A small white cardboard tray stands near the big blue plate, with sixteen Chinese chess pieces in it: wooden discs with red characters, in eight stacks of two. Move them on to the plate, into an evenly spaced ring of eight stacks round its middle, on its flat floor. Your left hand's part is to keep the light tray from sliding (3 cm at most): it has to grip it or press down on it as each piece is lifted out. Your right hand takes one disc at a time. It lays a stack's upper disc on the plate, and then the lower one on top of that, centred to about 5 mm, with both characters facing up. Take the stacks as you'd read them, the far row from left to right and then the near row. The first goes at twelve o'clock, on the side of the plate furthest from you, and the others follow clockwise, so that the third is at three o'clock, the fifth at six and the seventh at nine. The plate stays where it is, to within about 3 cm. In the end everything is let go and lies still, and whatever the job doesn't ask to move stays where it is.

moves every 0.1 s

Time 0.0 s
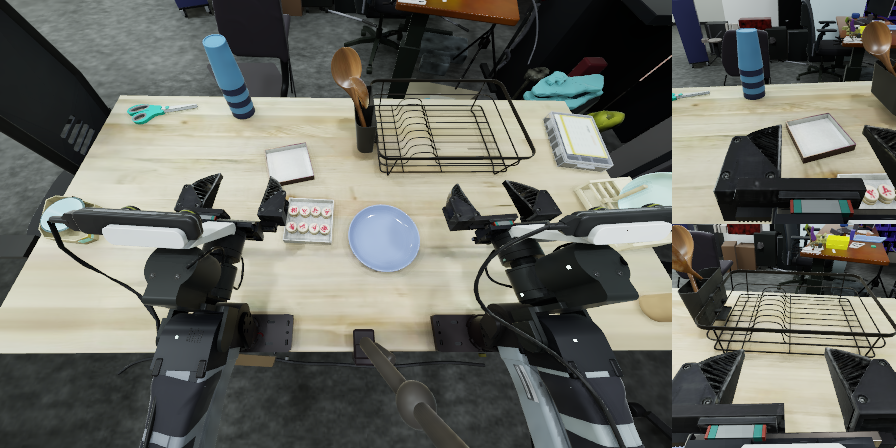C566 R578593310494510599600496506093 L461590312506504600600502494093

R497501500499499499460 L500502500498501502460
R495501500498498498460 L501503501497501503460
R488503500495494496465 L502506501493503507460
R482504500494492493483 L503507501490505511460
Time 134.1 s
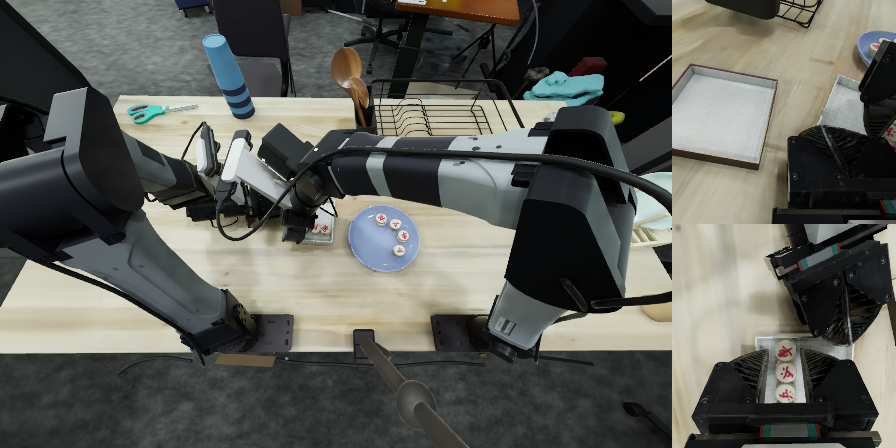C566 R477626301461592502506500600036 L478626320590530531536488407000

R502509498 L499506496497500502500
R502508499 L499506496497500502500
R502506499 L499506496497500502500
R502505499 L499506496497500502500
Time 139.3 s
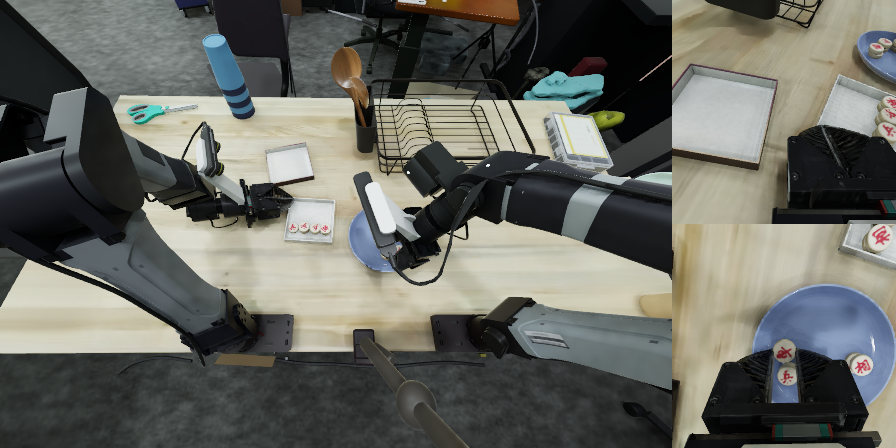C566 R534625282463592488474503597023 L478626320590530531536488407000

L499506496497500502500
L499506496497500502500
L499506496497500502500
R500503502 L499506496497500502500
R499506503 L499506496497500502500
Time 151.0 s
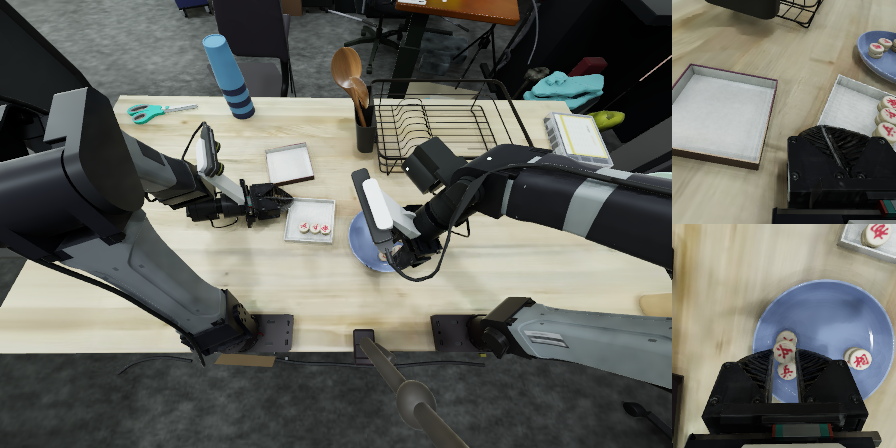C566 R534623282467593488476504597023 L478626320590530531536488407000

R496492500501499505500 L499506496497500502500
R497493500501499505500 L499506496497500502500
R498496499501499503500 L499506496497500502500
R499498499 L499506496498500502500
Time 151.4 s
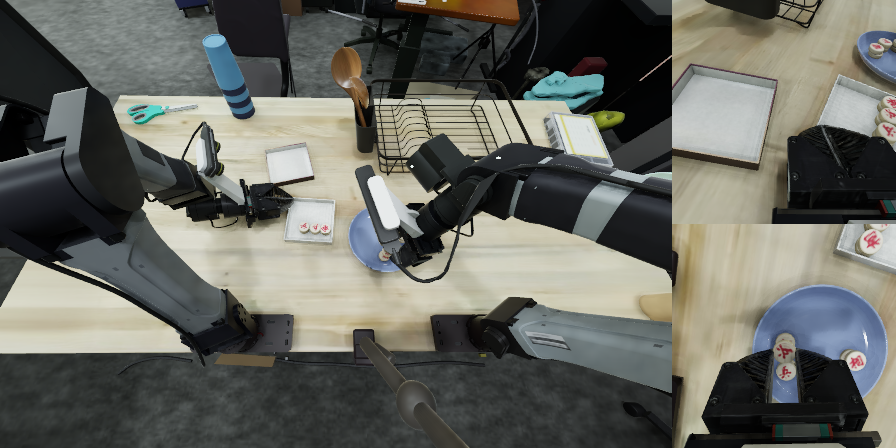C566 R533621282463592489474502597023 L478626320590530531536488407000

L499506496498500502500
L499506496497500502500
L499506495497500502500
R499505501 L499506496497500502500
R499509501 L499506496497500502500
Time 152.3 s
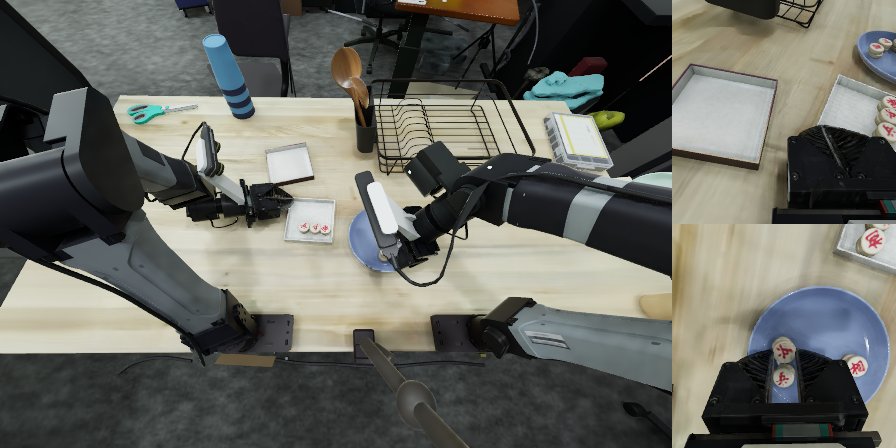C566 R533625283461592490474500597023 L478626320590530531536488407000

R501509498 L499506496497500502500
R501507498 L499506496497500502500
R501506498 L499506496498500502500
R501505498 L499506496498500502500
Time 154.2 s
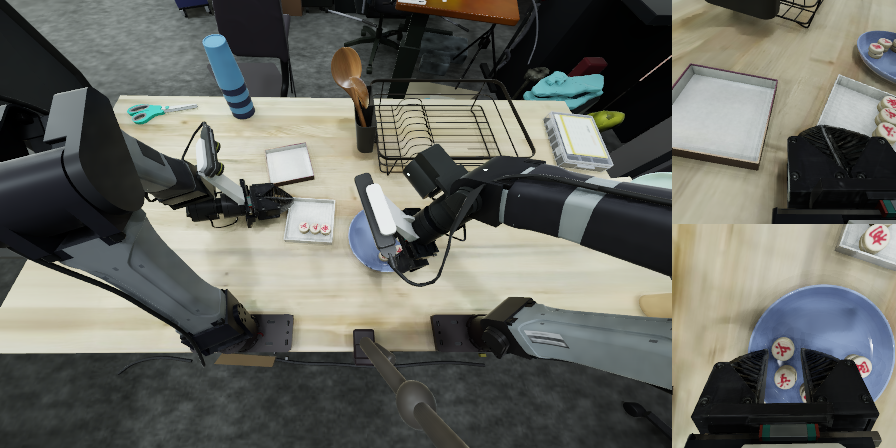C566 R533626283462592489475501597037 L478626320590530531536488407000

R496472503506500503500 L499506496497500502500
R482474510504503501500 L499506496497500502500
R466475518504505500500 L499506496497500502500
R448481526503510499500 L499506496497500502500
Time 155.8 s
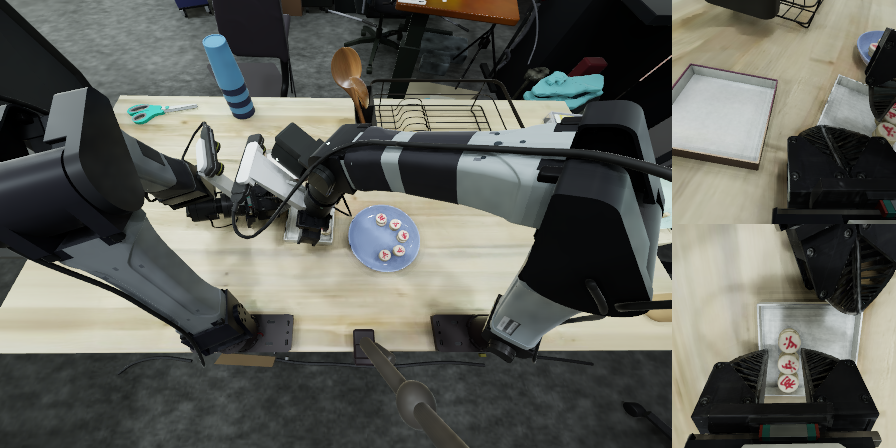C566 R487626299469595499505503600037 L478626320590530531536488407000

R494495507504500500500 L499506496497500502500
R494495507504500500500 L499506496498500502500
R494495507504500500500 L499506496498500502500
R495495506503500501500 L499506496497500502500
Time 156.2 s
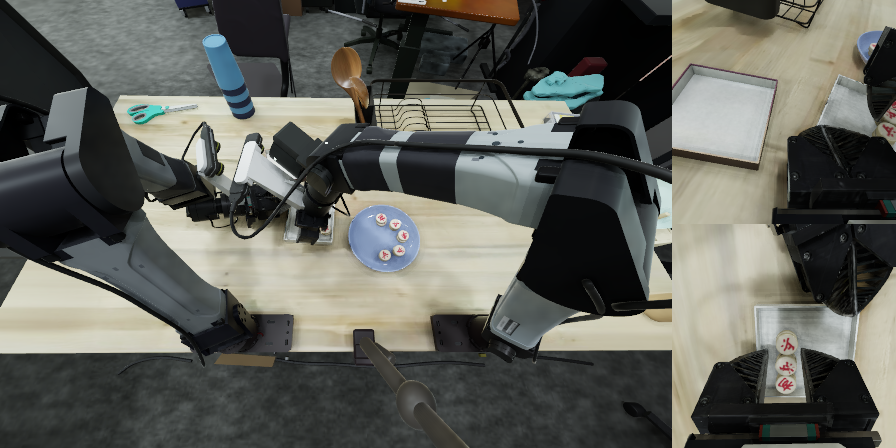C566 R486626300469595501506501600037 L478626320590530531536488407000

R497496504 L499506495497500502500
R498497503 L499506496497500502500
R498498502 L499506496497500502500
R498498501 L499506496497500502500
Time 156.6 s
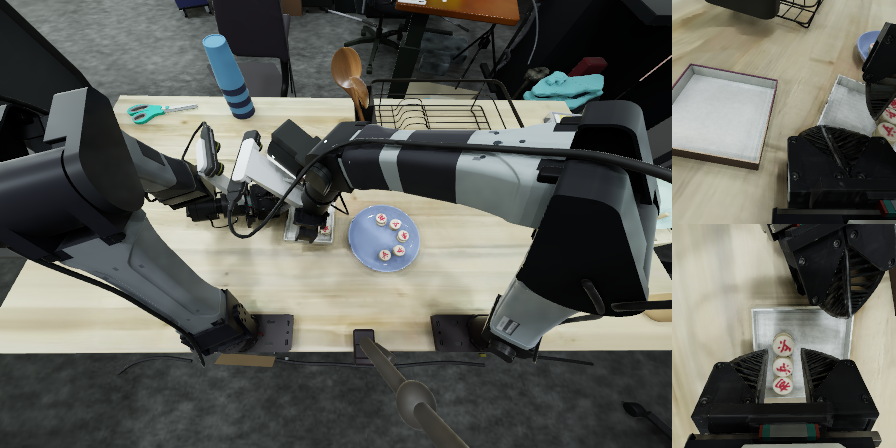C566 R485625301468595502506499600037 L478626320590530531536488407000

L499506496497500502500
L499506496497500502500
L499506496497500502500
R499502499 L499506496497500502500
R499505497499500499500 L499506496498500502500
R500508497 L499506496498500502500
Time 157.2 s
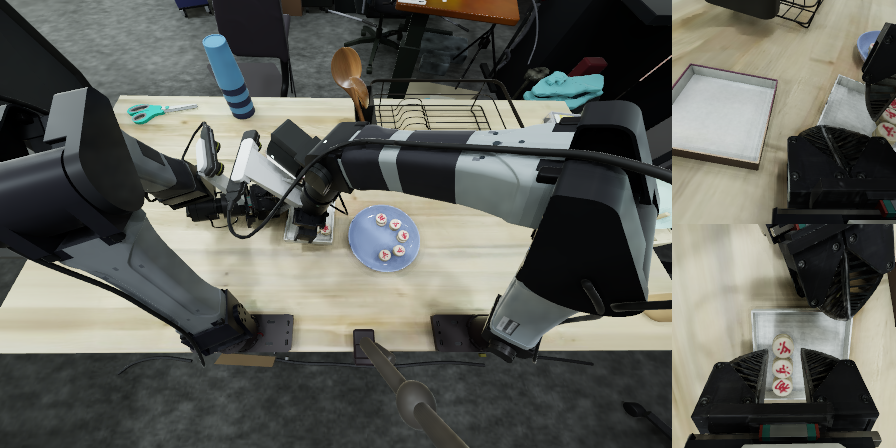C566 R485625301468595502505499600037 L478626320590530531536488407000

R501511497498500498500 L499506496497500502500
R501510499 L499506495497500502500
R501508499 L499506496497500502500
R501505499 L499506496497500502500
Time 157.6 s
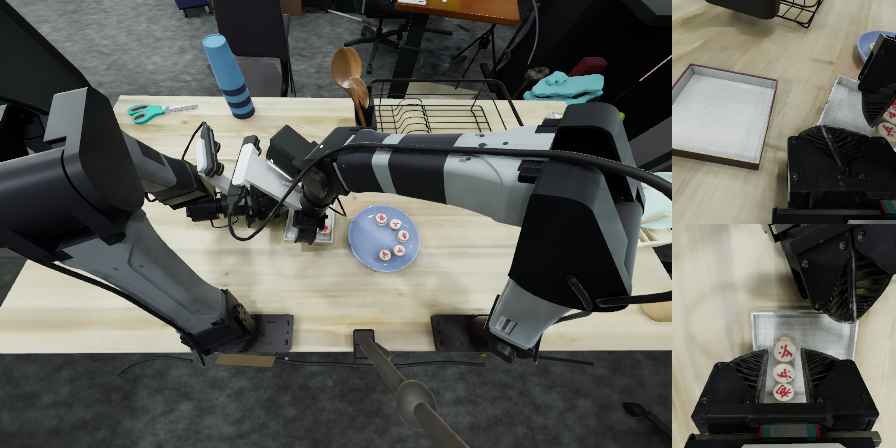C566 R485628301469595502505500600037 L478626320590530531536488407000

R501503499 L499506496497500502500
R501503499 L499506496497500502500
R501503499 L499506496497500502500
R501503499 L499506496497500502500
R501502499 L499506496497500502500
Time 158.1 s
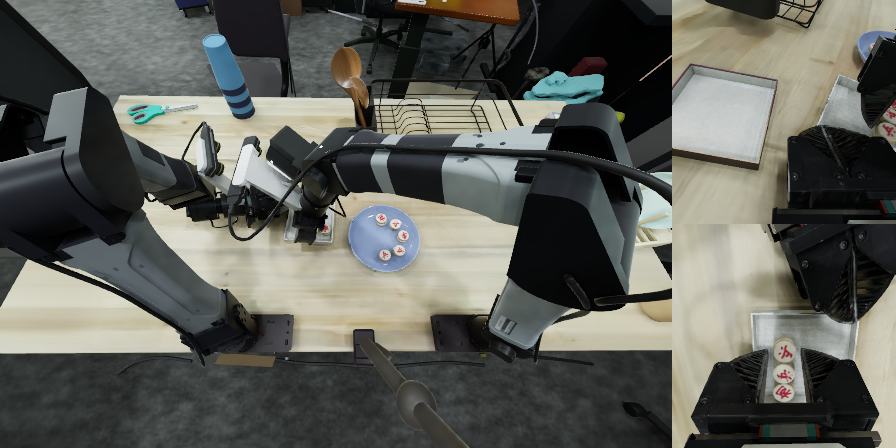C566 R485628301469595501505500600037 L478626320590530531536488407000

L499506496498500502500
L499506496498500502500
L499506496497500502500
L499506495497500502500
L499506496497500502500
L499506496497500502500
L499506496497500502500
L499506496497500502500
L499506496497500502500
L499506496497500502500
L499506496497500502500
L499506496498500502500
L499506496498500502500
R501501499500500499480 L499506496497500502500
R501501499500500499480 L499506495497500502500
R501501499500500499490 L499506496497500502500
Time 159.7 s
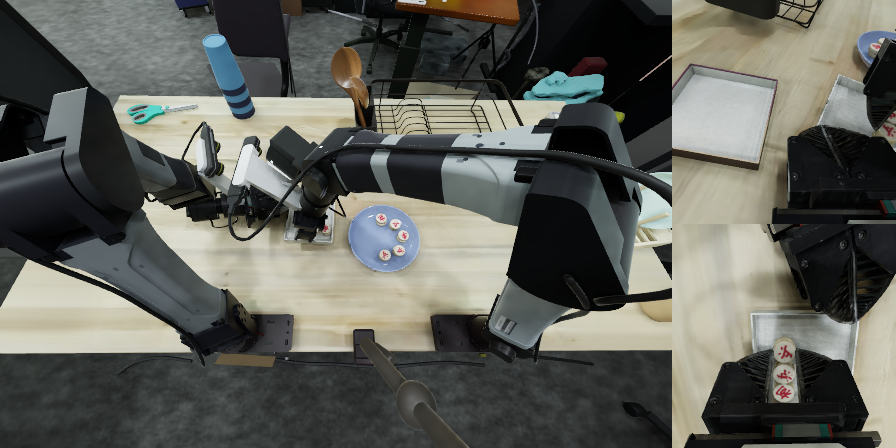C566 R485628301469595501506500600023 L478626320590530531536488407000

R501501499500500499494 L499506496497500502500
R501501499500500499494 L499506496497500502500
R501501499500500499494 L499506496497500502500
R499489501502500502504 L499506496497500502500
R497478502503500504500 L499506496497500502500
R497470503504500506500 L499506496497500502500
R496462504506500508500 L499506496498500502500
R509460499506501508500 L499506496498500502500
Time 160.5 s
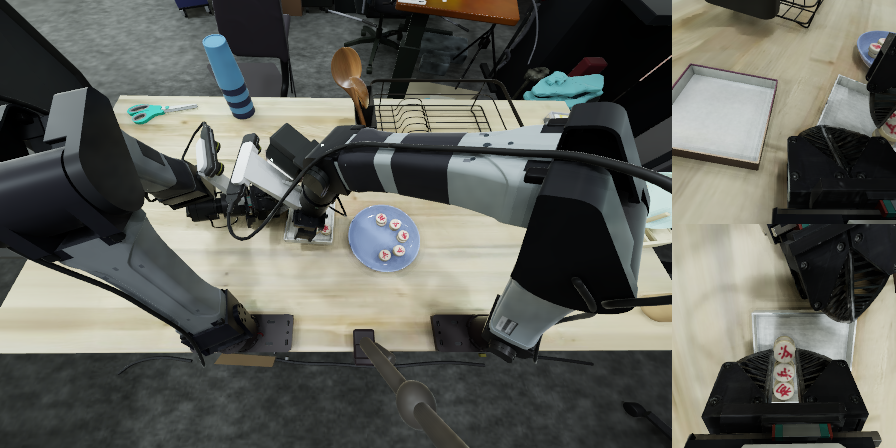C566 R485626301468595503506499600023 L478626320590530531536488407000

R524462494505502506500 L499506496497500502500
R550475484502505503500 L499506495497500502500
R568486479501507500500 L499506496497500502500
R581496478499509499500 L499506496497500502500
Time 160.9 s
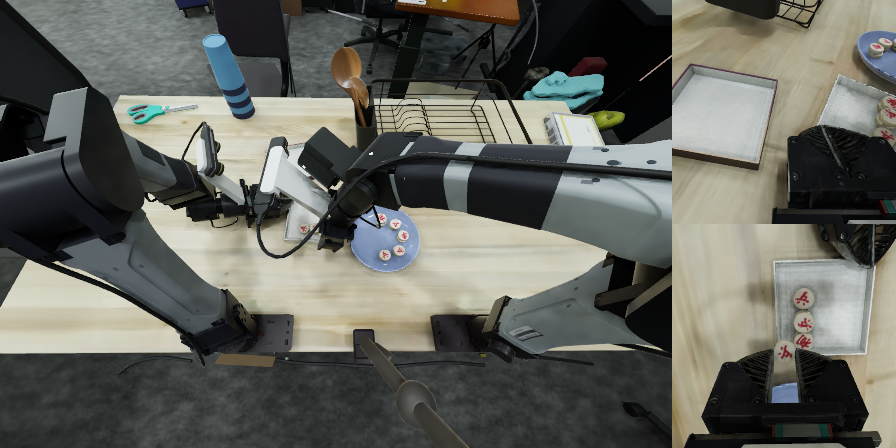C566 R498621293468595503508499600023 L478626320590530531536488407000

R582500480499509499500 L499506496497500502500
R568504485500507500500 L499506496497500502500
R552506487501505500500 L499506496497500502500
R528504493 L499506496497500502500
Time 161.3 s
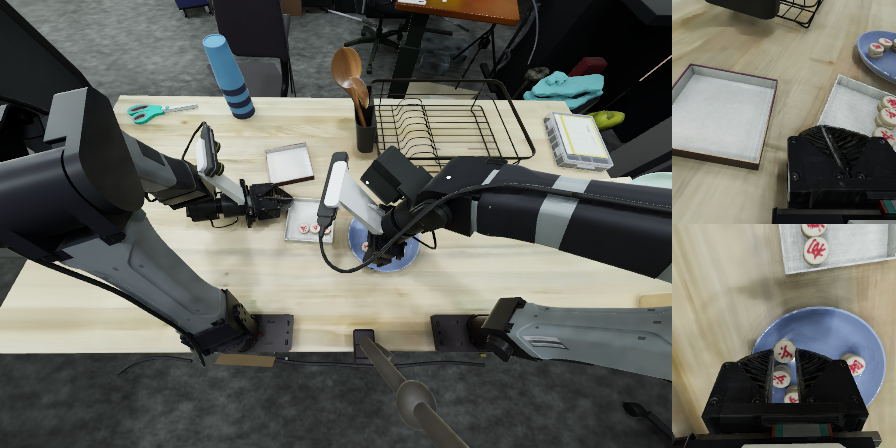C566 R524625286473596503518502598023 L478626320590530531536488407000

R513501498 L499506496497500502500
R503497504502499503500 L499506496498500502500
R502495504502499503500 L499506496498500502500
R501494504502499504500 L499506496497500502500
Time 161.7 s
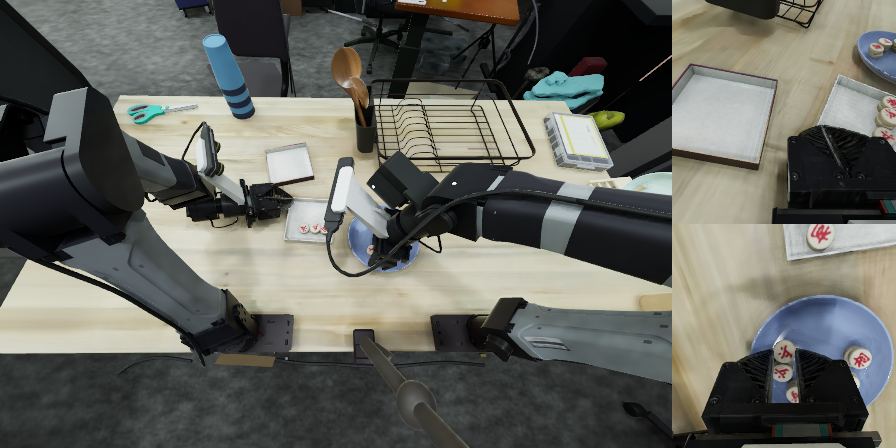C566 R525626285473596503518502598023 L478626320590530531536488407000

R500494503502499504500 L499506495497500502500
R501494503502500503500 L499506496497500502500
R501494503502500503500 L499506496497500502500
R500494502502500503500 L499506496497500502500
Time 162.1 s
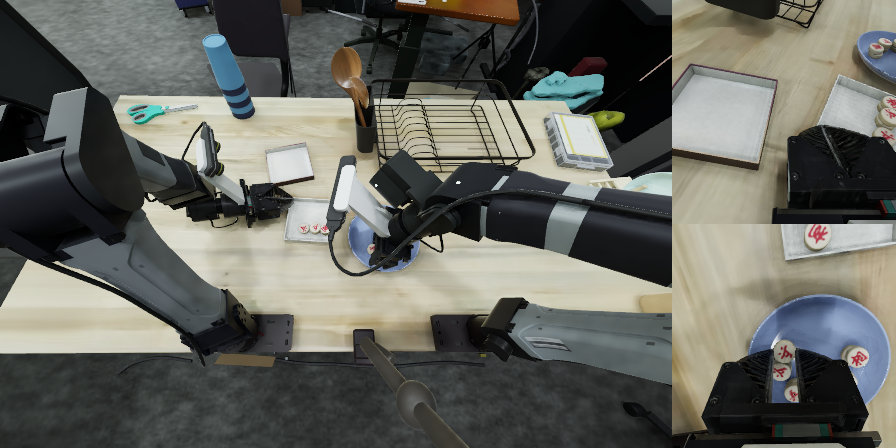C566 R526625286472596504518501598023 L478626320590530531536488407000

R499496501 L499506496497500502500
L499506496497500502500
L499506496497500502500
L499506496497500502500
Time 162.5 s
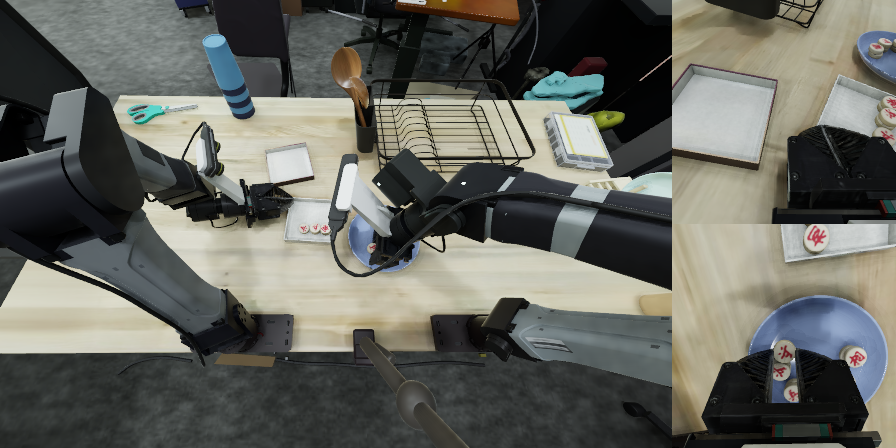C566 R525625286470595504518501598023 L478626320590530531536488407000

L499506496498500502500
R500503502 L499506496498500502500
R499507503 L499506496497500502500
R499511502 L499506495497500502500
R500515499 L499506496497500502500
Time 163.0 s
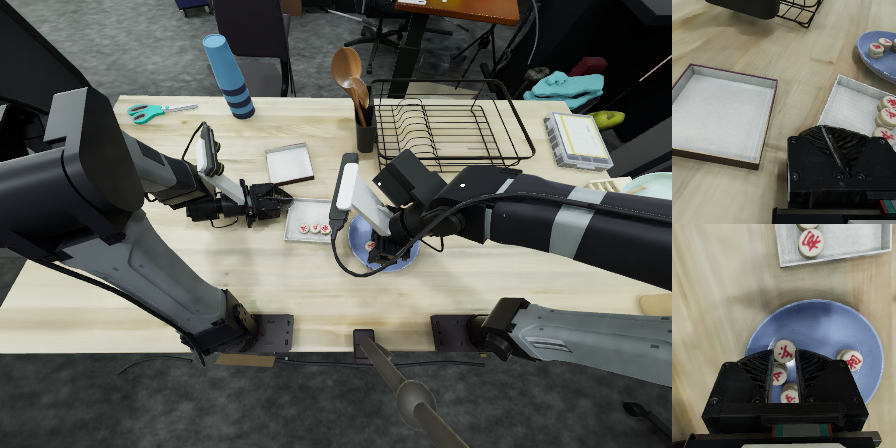C566 R525625287468595507518499598023 L478626320590530531536488407000

R502516497498500498500 L499506496497500502500
R503515496497500497500 L499506496497500502500
R502511497498500498500 L499506496497500502500
R501508498 L499506496497500502500
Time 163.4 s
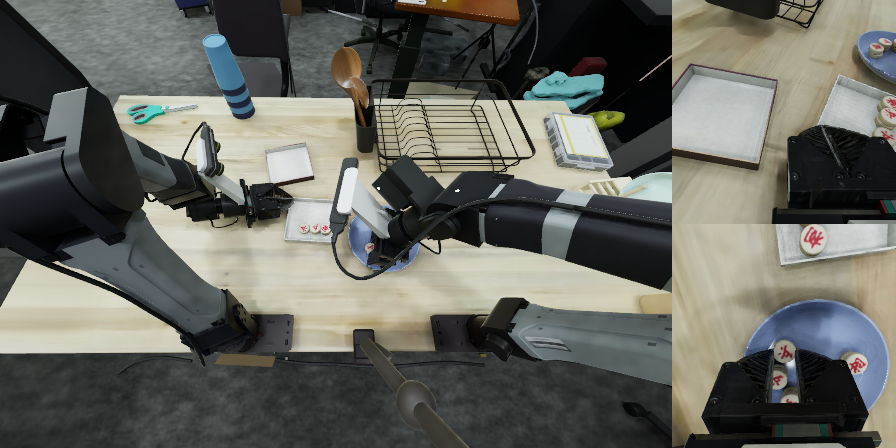C566 R525628287469595507518499598023 L478626320590530531536488407000

R502507498498500498500 L499506496497500502500
R501506498498500498500 L499506496497500502500
R501506498498500498500 L499506496498500502500
R501504499 L499506496498500502500
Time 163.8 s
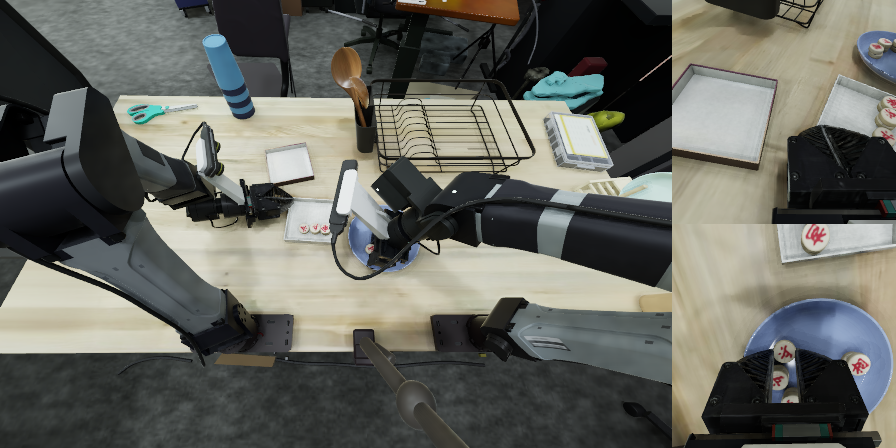C566 R525629287470595505518500598023 L478626320590530531536488407000

R500502499 L499506496497500502500
L499506495497500502500
L499506496497500502500
R500500500500500500514 L499506496497500502500
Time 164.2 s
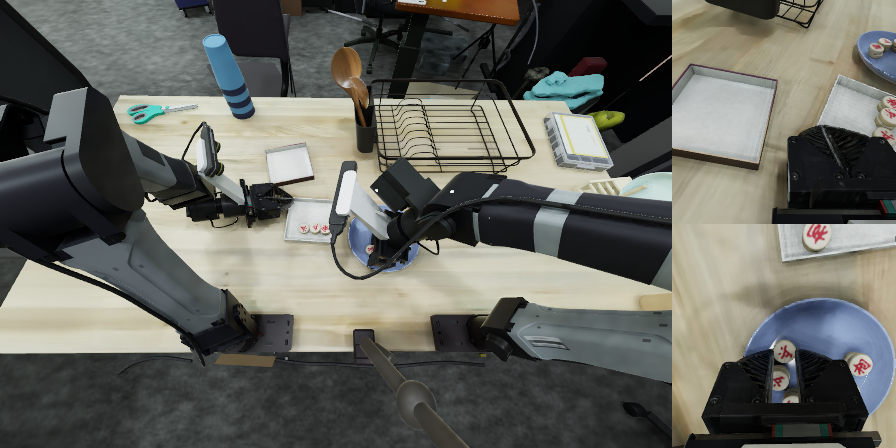C566 R525630286470595505518501598025 L478626320590530531536488407000

R500499500500500500510 L499506496497500502500
R500499500500500500505 L499506496497500502500
L499506496497500502500
L499506496497500502500
L499506496497500502500
L499506496498500502500
R499491501502500502500 L499506496498500502500
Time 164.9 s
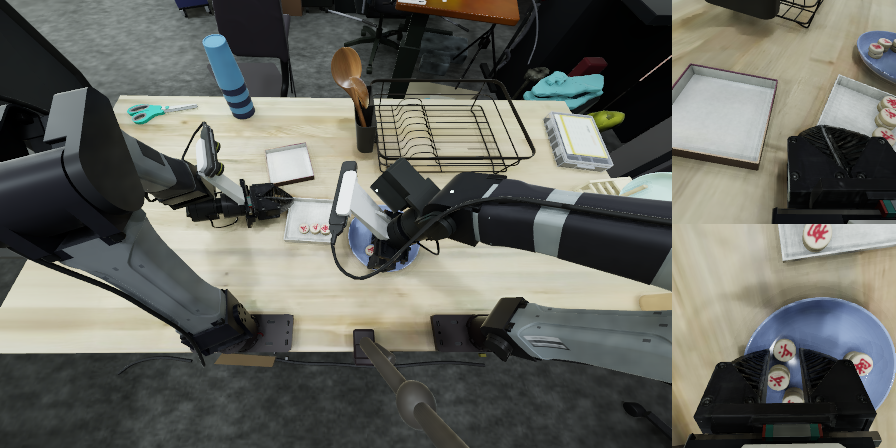C566 R526630286470595505518501598033 L478626320590530531536488407000

R498484502504500504500 L499506496497500502500
R497475503506500505500 L499506495497500502500
R496469504507500506500 L499506496497500502500
R484469508505498505500 L499506496497500502500
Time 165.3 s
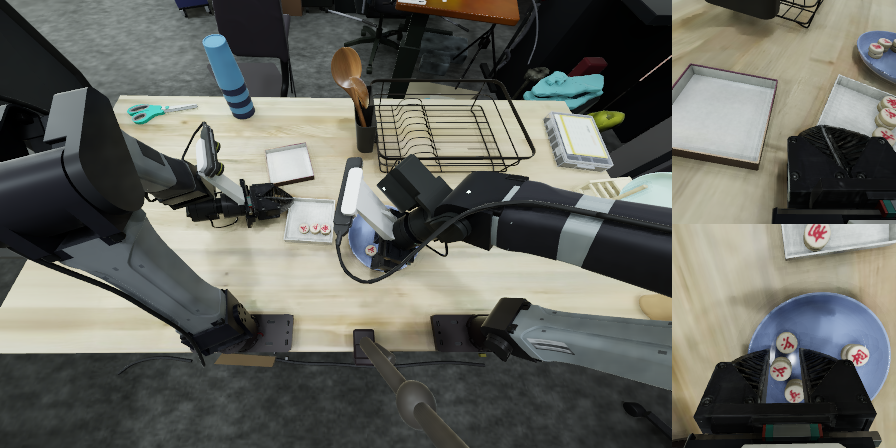C566 R526626285469595506518499598033 L478626320590530531536488407000

R469468515504497504500 L499506496497500502500
R444476524503495503500 L499506496497500502500
R429489526501494501500 L499506496497500502500
R421503528500494499500 L499506496497500502500
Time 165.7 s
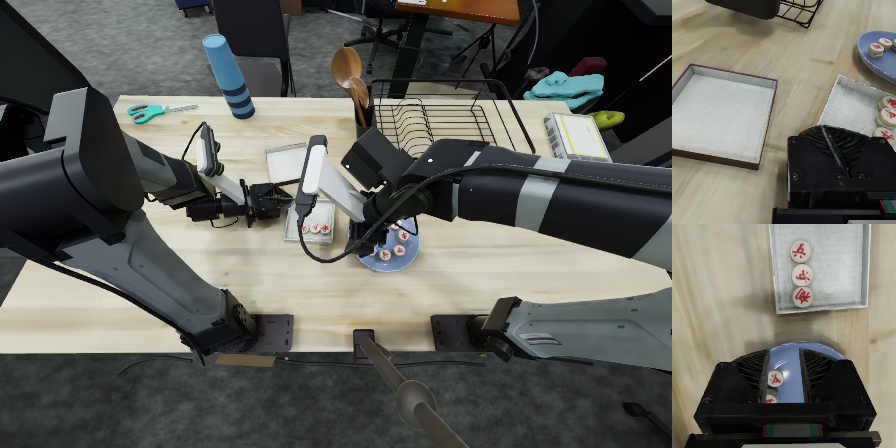C566 R508620293466594505511498599033 L478626320590530531536488407000

R420508529500495499500 L499506496497500502500
R433509525501496499500 L499506496497500502500
R447509520501497500500 L499506496498500502500
R470505513 L499506496498500502500
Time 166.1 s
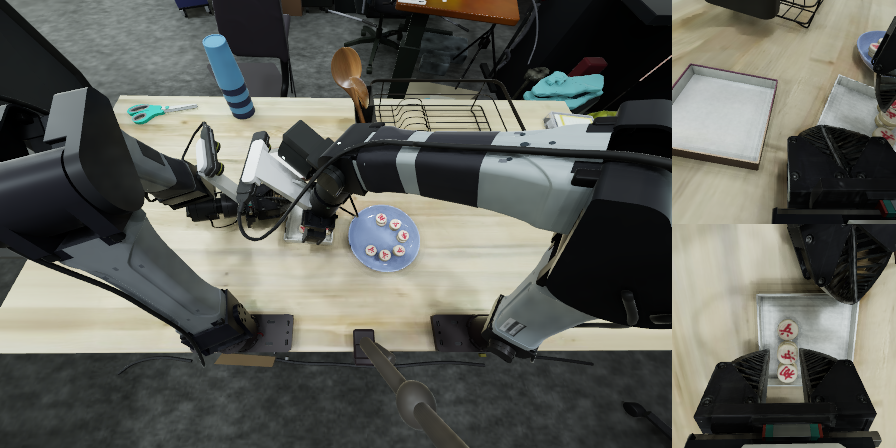C566 R488625300468595502506500600033 L478626320590530531536488407000

R483503508 L499506496497500502500
R491499503 L499506495497500502500
R492497503 L499506496497500502500
R492497503 L499506496497500502500
R492497503 L499506496497500502500
R492496503 L499506496497500502500
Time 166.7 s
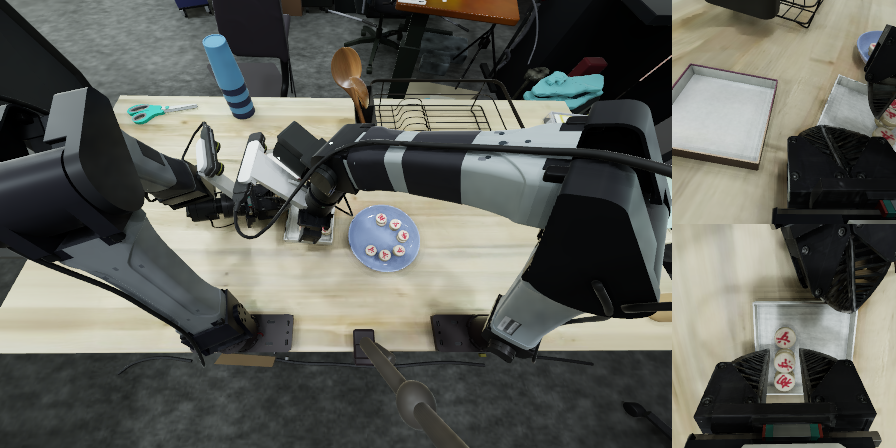C566 R487626300468595501505501600033 L478626320590530531536488407000

R492496503 L499506496497500502500
R493497503 L499506496497500502500
R496499503 L499506496497500502500
R499500503 L499506496498500502500
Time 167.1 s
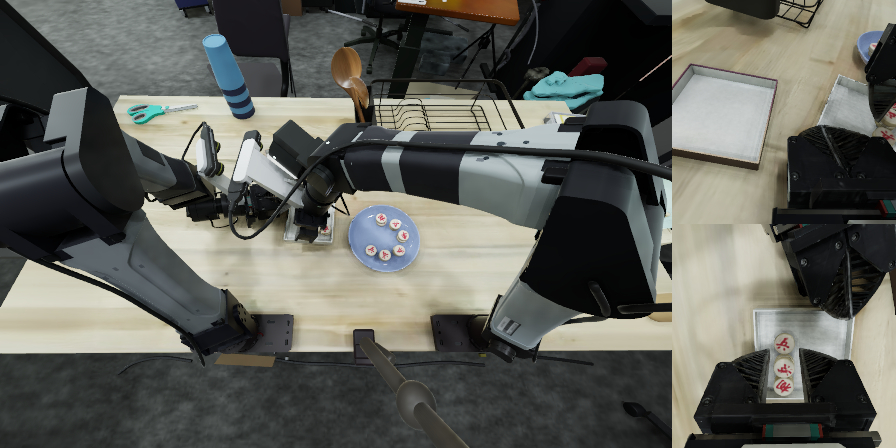C566 R485625301467594502505500600033 L478626320590530531536488407000

R500501502 L499506496498500502500
L499506496497500502500
L499506495497500502500
L499506496497500502500
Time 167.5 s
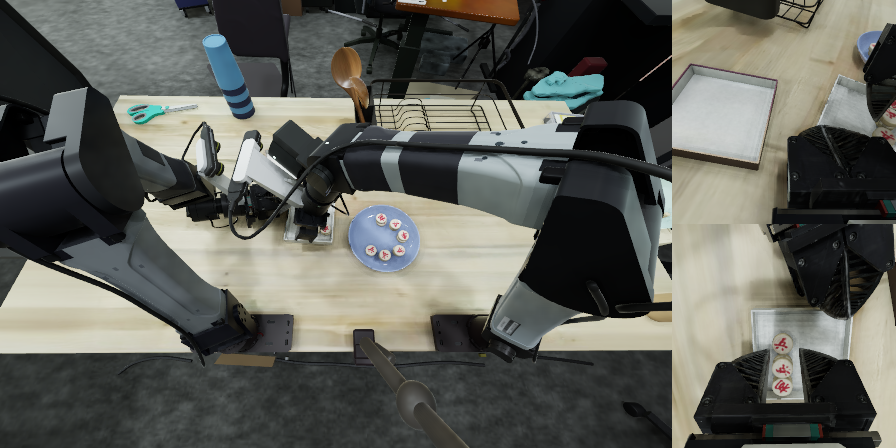C566 R485625301467594503506499600033 L478626320590530531536488407000

L499506496497500502500
R500504498500500499500 L499506496497500502500
R499508497499500498500 L499506496497500502500
R500513497498500497500 L499506496497500502500
R500515498498500497500 L499506496497500502500
R501512499 L499506496498500502500
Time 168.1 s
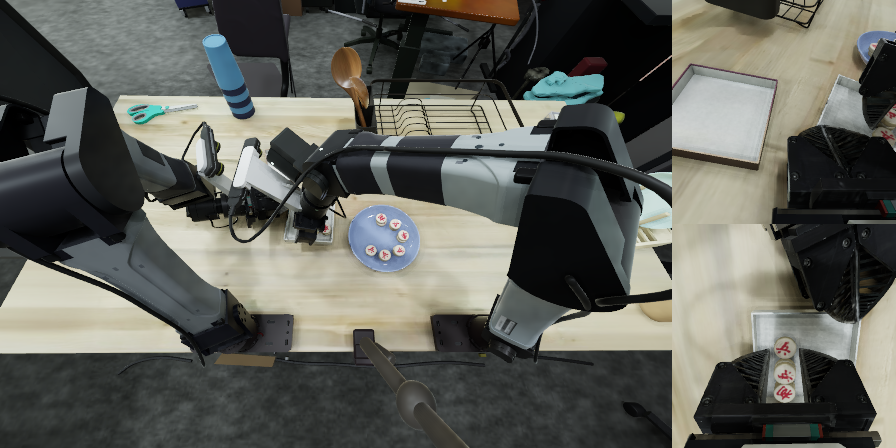C566 R485629300470595502506500600033 L478626320590530531536488407000

R500508500 L499506496498500502500
R500504500 L499506496497500502500
R501503499 L499506495497500502500
R502503498 L499506496497500502500
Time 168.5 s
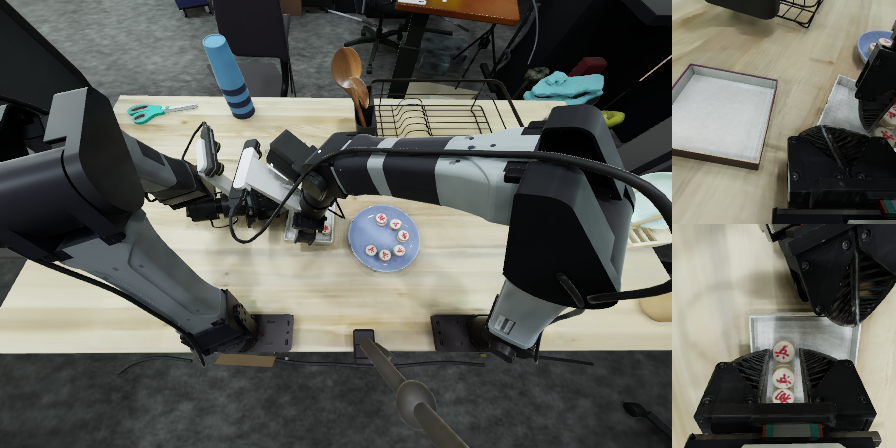C566 R484630301470595502506500600033 L478626320590530531536488407000

R502503498 L499506496497500502500
R502502498 L499506496497500502500
R502502498 L499506496497500502500
R502502498 L499506496497500502500
R502502498 L499506496497500502500
R502502498 L499506496497500502500
R502502498 L499506496497500502500
R502502498 L499506496498500502500
R502502499 L499506496498500502500
R502502499 L499506496497500502500
R502502499 L499506495497500502500
R502502499 L499506496497500502500
R502502499 L499506496497500502500
R502502499 L499506496497500502500
R502502499 L499506496497500502500
R501501499 L499506496497500502500
R501500500 L499506496497500502500
L499506496497500502500
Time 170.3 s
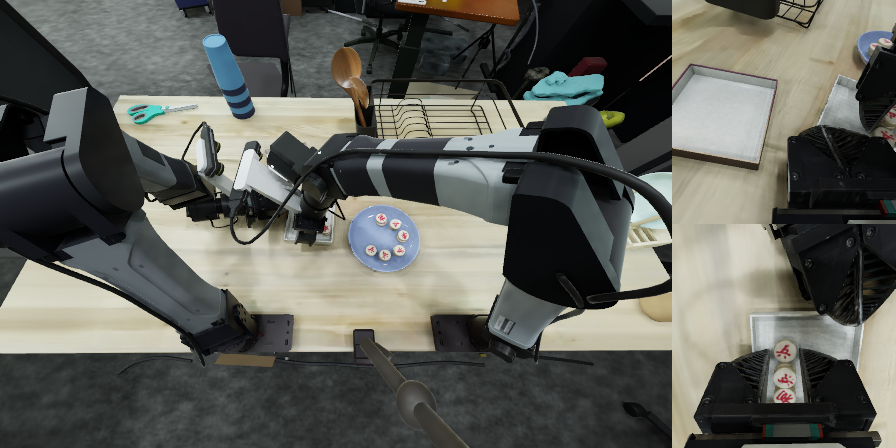C566 R485631300470595501506500600033 L478626320590530531536488407000

R500500500499500500483 L499506496498500502500
R500500500500500500483 L499506496498500502500
R500500500500500500492 L499506496497500502500
R500500500500500500494 L499506495497500502500
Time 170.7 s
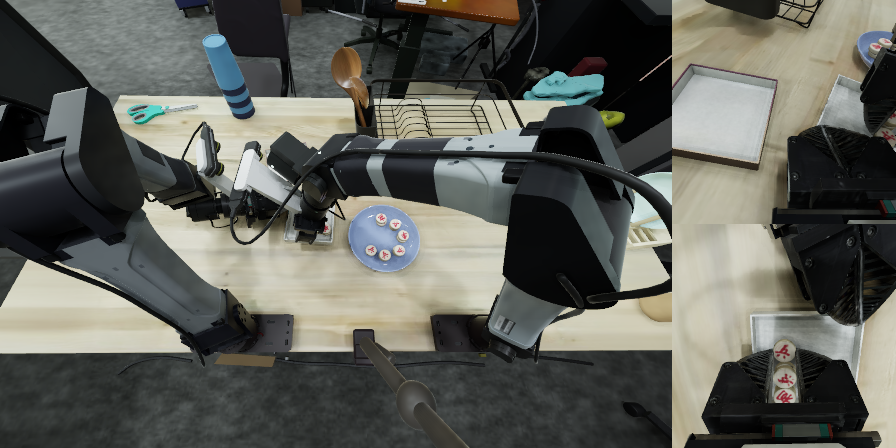C566 R485631300470595501506500600023 L478626320590530531536488407000

R500500500500500500494 L499506496497500502500
R500500500500500500494 L499506496497500502500
R498489502501500502504 L499506496497500502500
R496477503503500505500 L499506496497500502500
R495469504504500506500 L499506496497500502500
R494461505506500508500 L499506496497500502500
R506456501506501509500 L499506496497500502500
R518455497506502508500 L499506496498500502500
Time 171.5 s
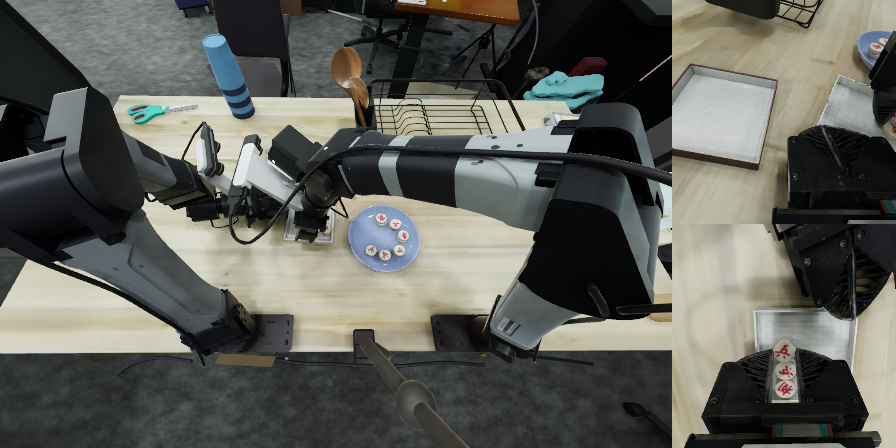C566 R486625299467594504506498600023 L478626320590530531536488407000

R545463487503505505500 L499506496498500502500
R564472481501507503500 L499506496497500502500
R580486478499509500500 L499506495497500502500
R583496476498509498500 L499506496497500502500
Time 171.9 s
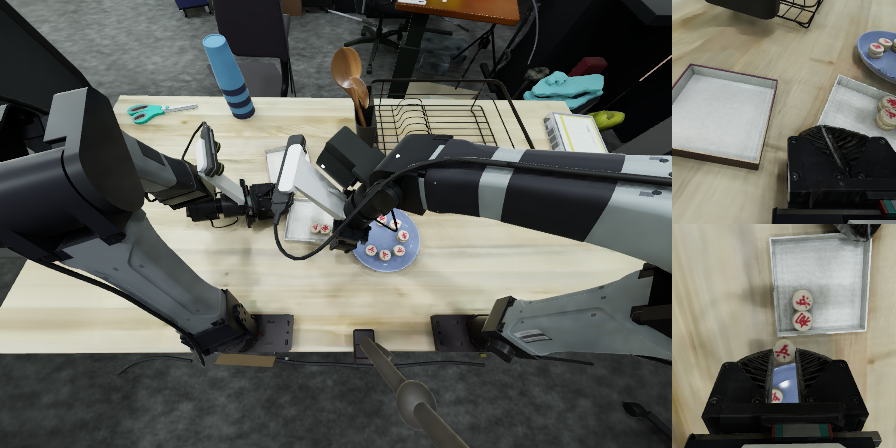C566 R508620291469595505513499599023 L478626320590530531536488407000

R568503479498506498500 L499506496497500502500
R552506484499504499500 L499506496497500502500
R527503493 L499506496497500502500
R512501497 L499506496497500502500
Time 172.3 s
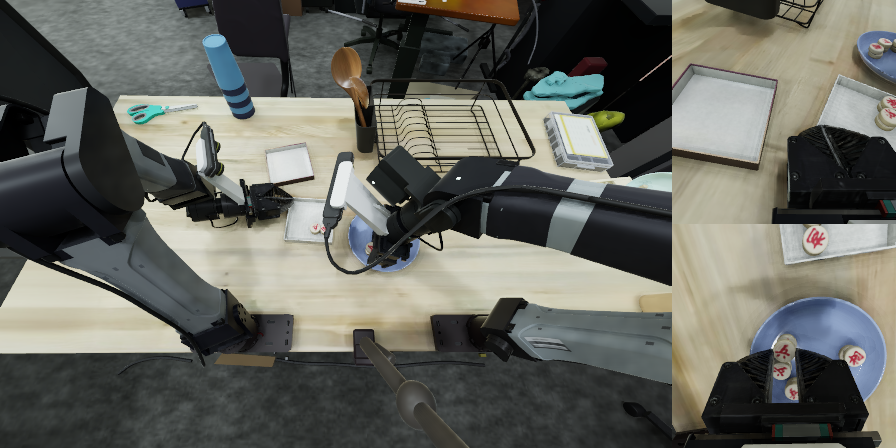C566 R525624286473596504519501598023 L478626320590530531536488407000

R502496501501499503500 L499506496497500502500
R499494503502499504500 L499506496497500502500
R498492503502499504500 L499506496498500502500
R498492503502499504500 L499506496498500502500
R498492502502499504500 L499506496497500502500
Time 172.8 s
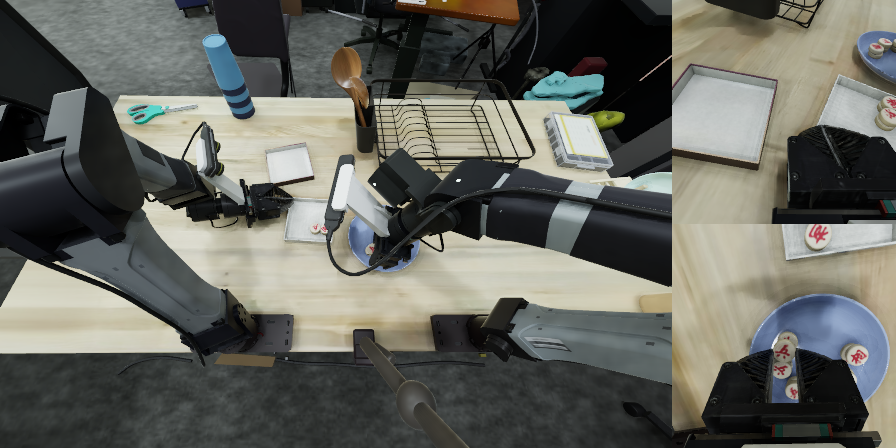C566 R526624285474596504518501598023 L478626320590530531536488407000

R498492503502499504500 L499506495497500502500
R498493502501499503500 L499506496497500502500
R498496501 L499506496497500502500
R499498500 L499506496497500502500
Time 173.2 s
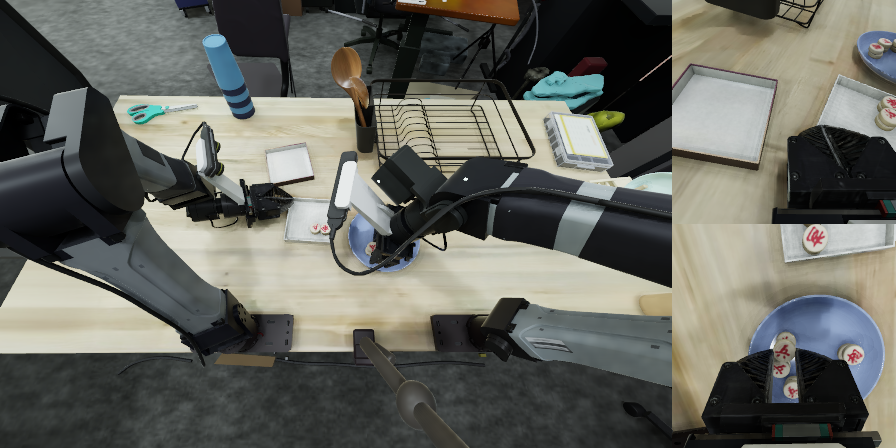C566 R525623286471596504518501598023 L478626320590530531536488407000

R499498500 L499506496497500502500
L499506496497500502500
L499506496497500502500
L499506496497500502500
L499506496498500502500
R500502502 L499506496498500502500
R500506503 L499506496497500502500
R500510502 L499506495497500502500
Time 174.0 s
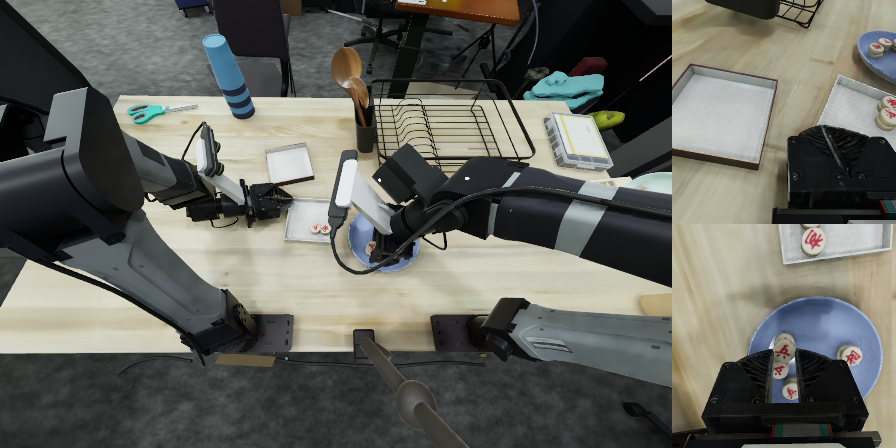C566 R525623287470595505518500598023 L478626320590530531536488407000

R501514500 L499506496497500502500
R503516497 L499506496497500502500
R504516496 L499506496497500502500
R503514497 L499506496497500502500
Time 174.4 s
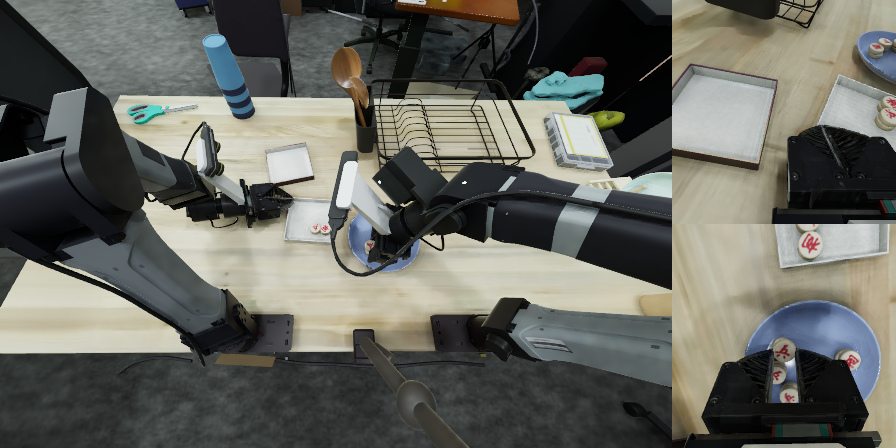C566 R524624287469595506518499598023 L478626320590530531536488407000

R504512496498500498500 L499506496497500502500
R503511497498500498500 L499506496497500502500
R503510497498500498500 L499506496497500502500
R503509497 L499506496498500502500
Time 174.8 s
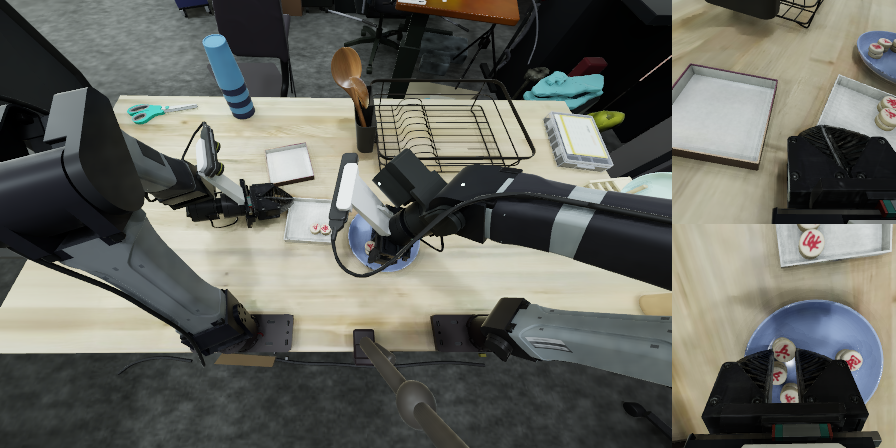C566 R525625287469595506518499598023 L478626320590530531536488407000

R503509497 L499506496498500502500
R503508497 L499506496497500502500
R502505498 L499506495497500502500
R501502500 L499506496497500502500
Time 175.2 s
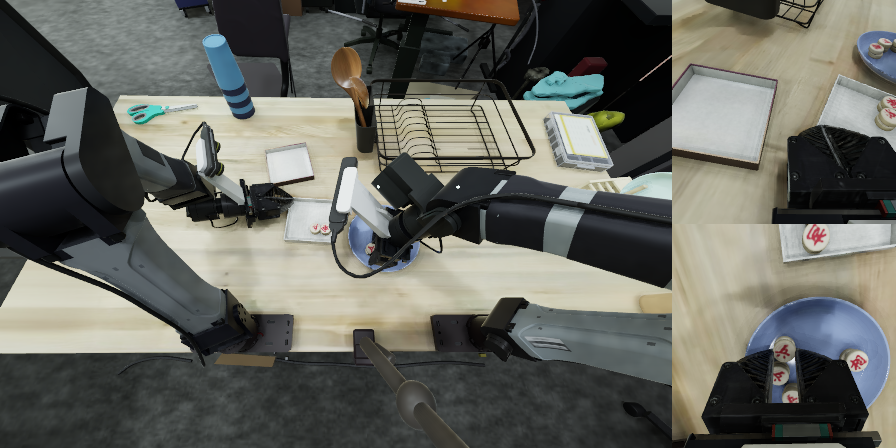C566 R525627286470595505518501598023 L478626320590530531536488407000

L499506496497500502500
L499506496497500502500
R500500500500500500514 L499506496497500502500
R500500500500500500514 L499506496497500502500
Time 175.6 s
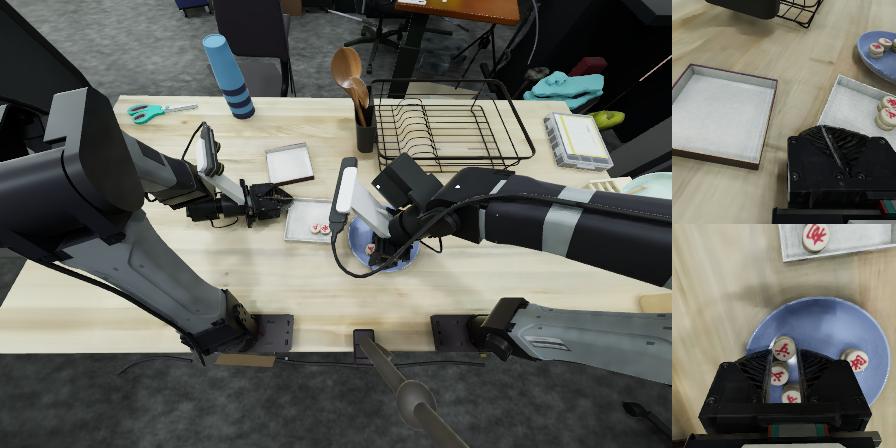C566 R525627286470595505518501598032 L478626320590530531536488407000

R500500500500500500509 L499506496497500502500
L499506496497500502500
L499506496498500502500
L499506496498500502500
R499492501502500502500 L499506496497500502500
R498484501504500504500 L499506495497500502500
R496476502504500504500 L499506496497500502500
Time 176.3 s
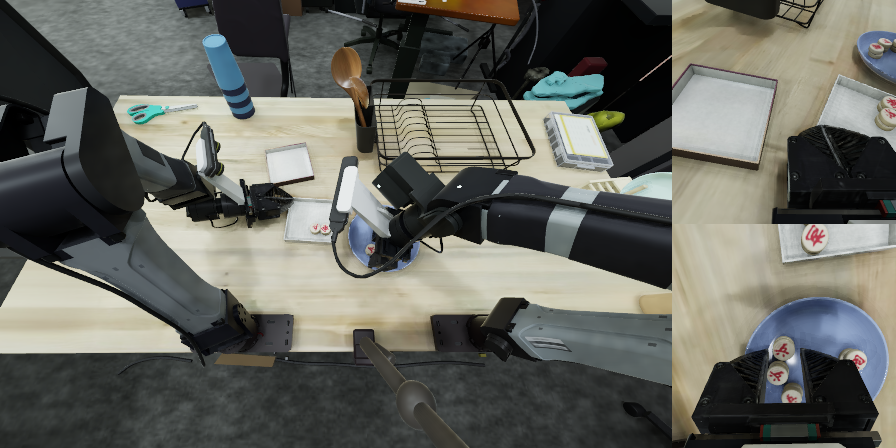C566 R525627286470595505518500598036 L478626320590530531536488407000

R493470503504500504500 L499506496497500502500
R471474512502498501500 L499506496497500502500
R447474525503495501500 L499506496497500502500
R426487533502493498500 L499506496497500502500
